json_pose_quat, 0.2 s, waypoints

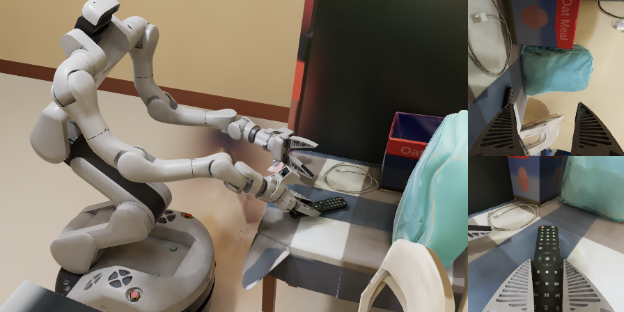R 732 28 18, 61 52 -60, 65 -76 -1, 56. L 697 150 127, 93 -36 0, 0 0 100, 119. Base. Camera 998 -1459 1252, -29 77 -56, 94 35 0
{"right": {"position": [0.732, 0.028, 0.018], "rotation": [0.157, -0.841, -0.306, -0.418], "gripper": 0.056}, "left": {"position": [0.697, 0.150, 0.127], "rotation": [0.583, 0.583, 0.402, 0.399], "gripper": 0.119}, "base": [0.000, 0.000, 0.000]}

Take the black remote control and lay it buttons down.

{"right": {"position": [0.732, 0.028, 0.019], "rotation": [0.157, -0.841, -0.306, -0.419], "gripper": 0.015}, "left": {"position": [0.703, 0.145, 0.129], "rotation": [0.584, 0.585, 0.401, 0.396]}}
